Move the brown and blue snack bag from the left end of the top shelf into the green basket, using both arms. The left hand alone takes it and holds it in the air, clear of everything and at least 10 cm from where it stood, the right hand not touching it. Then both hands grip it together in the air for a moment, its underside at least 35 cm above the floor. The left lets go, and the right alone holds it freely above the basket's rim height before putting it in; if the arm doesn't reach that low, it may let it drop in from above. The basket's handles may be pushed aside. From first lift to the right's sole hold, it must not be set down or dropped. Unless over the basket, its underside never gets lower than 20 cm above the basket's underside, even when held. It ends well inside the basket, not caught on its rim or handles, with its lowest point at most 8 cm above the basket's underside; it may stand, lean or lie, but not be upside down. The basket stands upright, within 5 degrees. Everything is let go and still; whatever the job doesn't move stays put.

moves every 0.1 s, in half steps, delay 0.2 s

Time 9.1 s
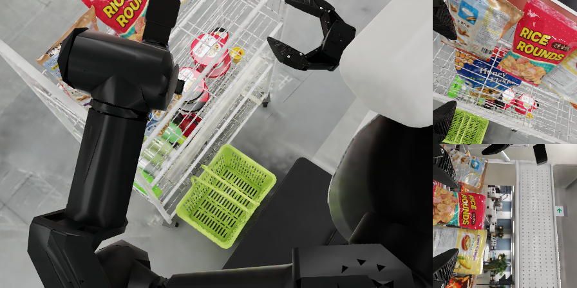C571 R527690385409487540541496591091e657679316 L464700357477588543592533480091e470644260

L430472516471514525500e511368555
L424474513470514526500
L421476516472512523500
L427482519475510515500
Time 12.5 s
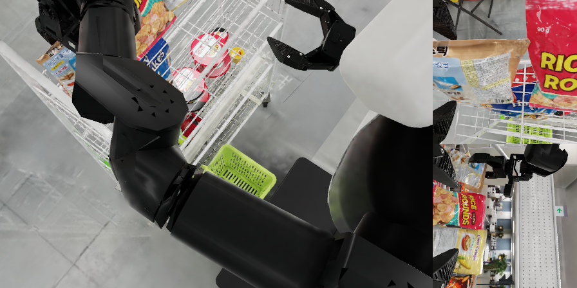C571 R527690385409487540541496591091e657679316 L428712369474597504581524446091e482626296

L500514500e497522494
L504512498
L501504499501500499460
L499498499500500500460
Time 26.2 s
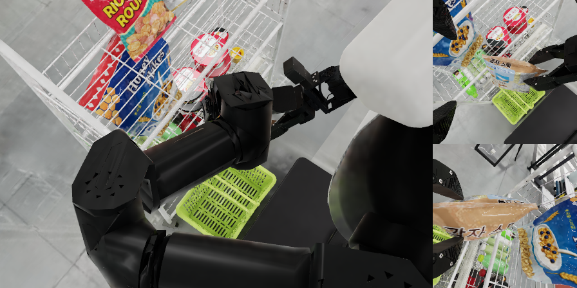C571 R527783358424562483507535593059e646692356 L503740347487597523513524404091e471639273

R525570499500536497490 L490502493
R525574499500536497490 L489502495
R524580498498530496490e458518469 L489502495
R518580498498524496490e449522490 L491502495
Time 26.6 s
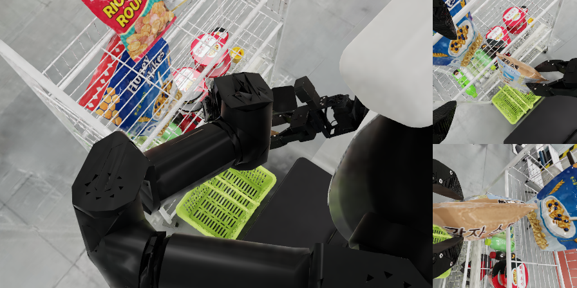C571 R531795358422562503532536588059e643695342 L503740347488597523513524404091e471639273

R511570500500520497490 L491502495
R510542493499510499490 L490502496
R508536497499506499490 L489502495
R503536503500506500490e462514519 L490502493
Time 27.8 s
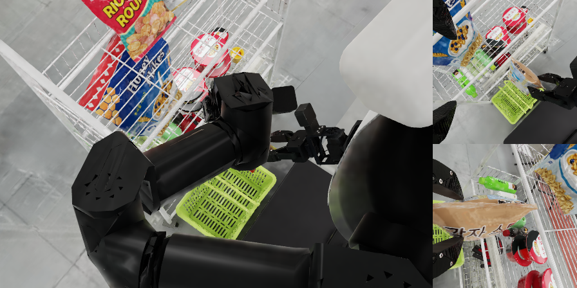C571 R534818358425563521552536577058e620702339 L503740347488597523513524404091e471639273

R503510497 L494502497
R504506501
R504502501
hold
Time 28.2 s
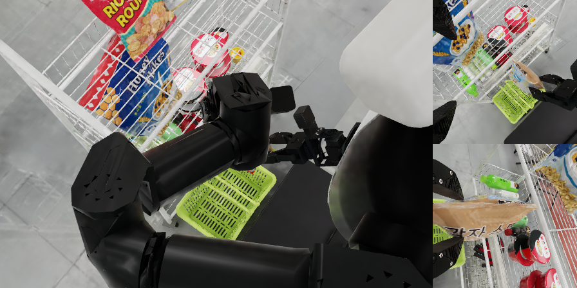C571 R534821358426564521552536578058e616703339 L502740346487597522514524404091e471639273

hold
hold
hold
hold
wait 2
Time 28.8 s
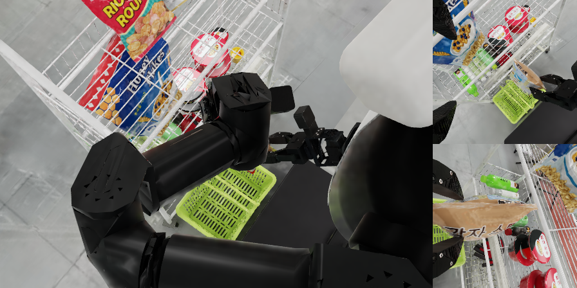C571 R534821358426564521552536577058e616703339 L502740346487597522514524404091e471639273

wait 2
R500500500500500500533
R500500500500500500533
R500500500500500500530
R500500500500500500516
R500500500500500500505
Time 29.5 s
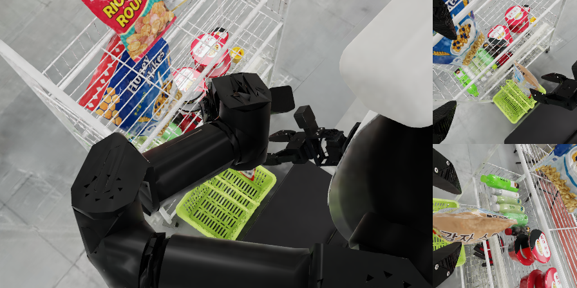C571 R534821358426564521552536577080e616703340 L502740346487597522514524404091e471639273

hold
hold
hold
hold
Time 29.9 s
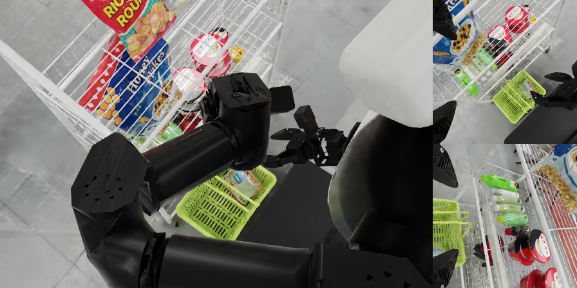C571 R534821358426564521552536577091e616703340 L502740346487597522514524404091e471639273

R504478496
R508454494
R510416484
R508388477
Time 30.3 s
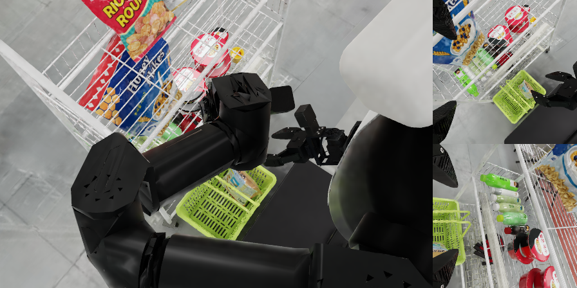C571 R535819359426564522553535577091e622701340 L502740346487597522514524404091e471639273

R500422480e571474524
R491468486e517492514
R493496493
hold
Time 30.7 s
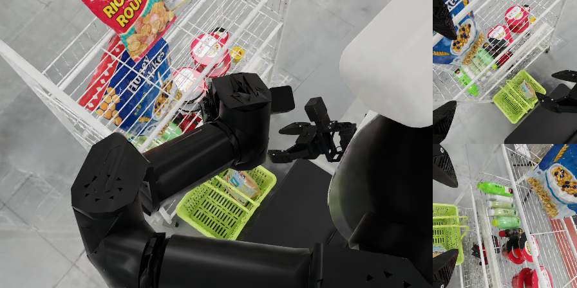C571 R538804356426564521553535577091e641696344 L502740346487597522514524404091e471639273

hold
hold
hold
hold
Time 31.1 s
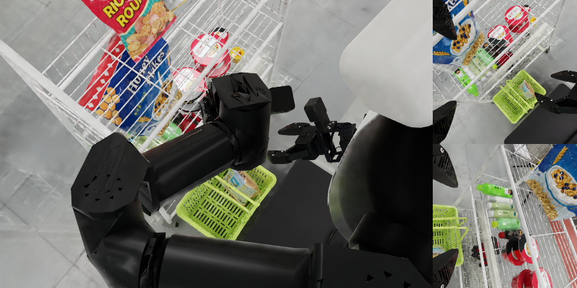C571 R537803356426564521552536577091e640696344 L502740346487597522514524404091e471639273

hold
hold
hold
hold
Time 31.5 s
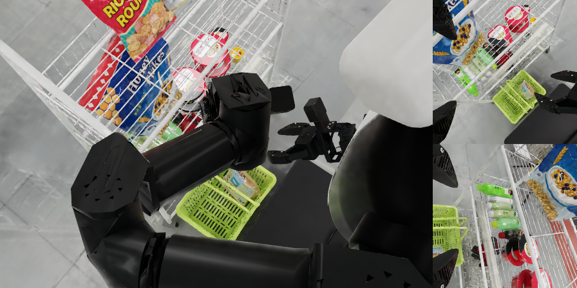C571 R537804356426564521552536577091e640696344 L502740346487597522514524404091e471639273

hold
hold
hold
hold
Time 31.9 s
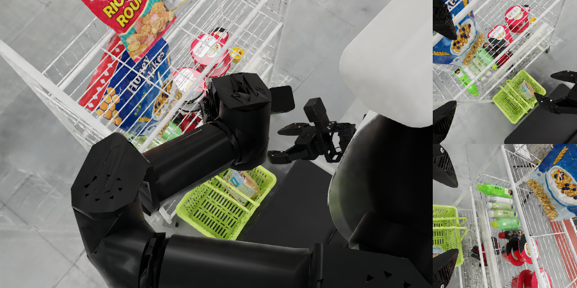C571 R537804356426564521552536577091e640696344 L502740346487597522514524404091e471639273

done
